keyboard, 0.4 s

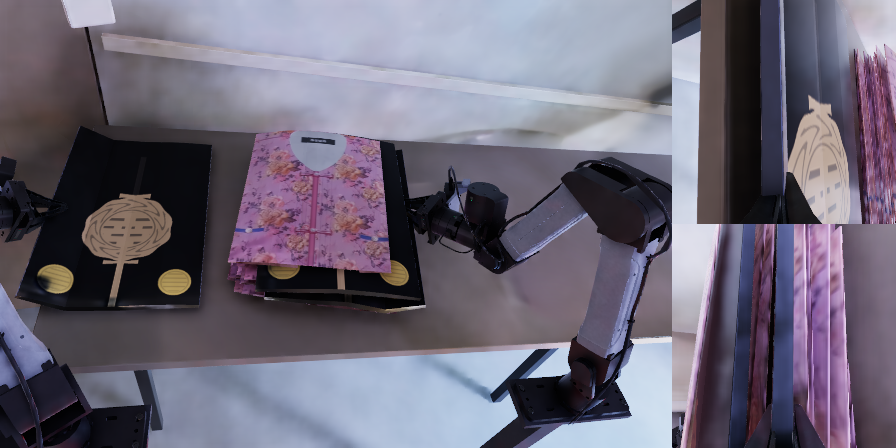R 266 688 710, -70 31 65, 41 91 2, 8. L -395 718 618, 64 43 64, 51 -86 6, 2. Camera 755, 13 73 67, 98 -17 0

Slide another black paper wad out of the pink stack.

R> x8 L> a3 s1 x2
